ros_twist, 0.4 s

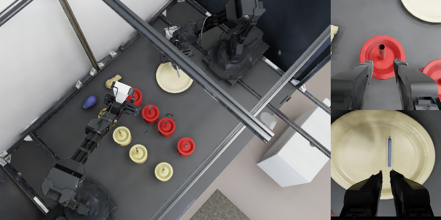R 147 -258 62, -14 10 -98, -52 -85 -1, 10. L 176 12 135, 25 -65 -72, -93 -36 0, 26. Camera -250 230 1462, 20 -20 -96, -72 -69 0

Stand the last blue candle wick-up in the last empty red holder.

right_twist: {linear: {x: 0.000, y: 0.000, z: -0.001}, angular: {x: 0.00, y: 0.00, z: 0.00}}
right_gripper: {position: 0.009}
left_twist: {linear: {x: -0.003, y: -0.001, z: 0.001}, angular: {x: -0.01, y: 0.00, z: -0.01}}
left_gripper: {position: 0.026}
